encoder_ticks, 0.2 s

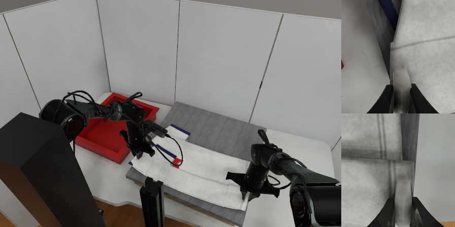R joints 21 89 -48 -1 55 27, 230 -217 121, -4 0 -100, -8 -100 0, 12. L joints -19 98 -56 1 54 -3, 269 207 117, -2 2 -100, -34 -94 -2, 12. Camera -248 -110 899, 68 24 -69, 33 -94 0
2292,3057,1500,2036,2671,2354,12,1831,3159,1412,2064,2664,2016,12

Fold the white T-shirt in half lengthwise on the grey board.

2301,3079,1524,2047,2647,2363,0,1827,3167,1434,2057,2651,2000,0
